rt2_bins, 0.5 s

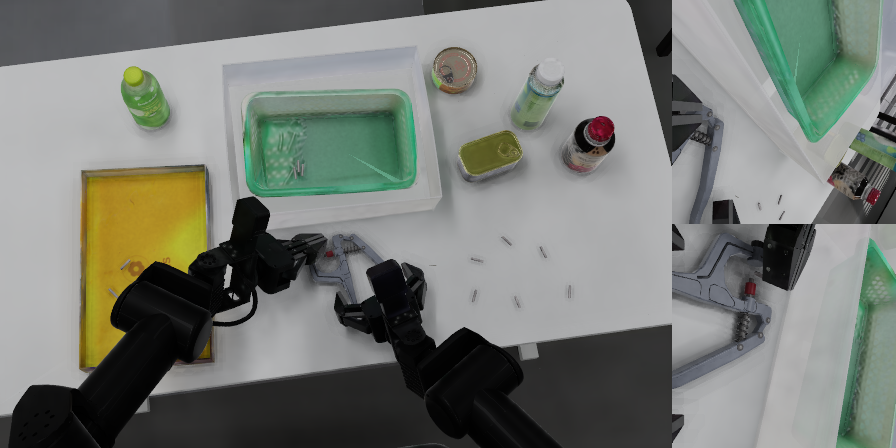R 433 -51 9, 72 27 -64, 35 -94 0, 107. L 488 30 35, 36 -79 -50, -73 -57 37, 3. Camera 144 24 1368, 27 -2 -96, -7 -100 0

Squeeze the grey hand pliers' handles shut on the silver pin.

0 127 128 128 128 128 128 0 128 128 128 128 128 128 254
